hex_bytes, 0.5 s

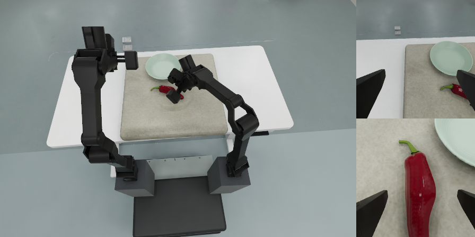R -30 757 563, -57 77 29, 47 1 88, 86. L -238 518 528, -2 62 78, 100 1 2, 86. Camera 798, 0 89 46, 100 0 0

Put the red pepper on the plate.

7E87F98738107F27D6108800800800800800800000
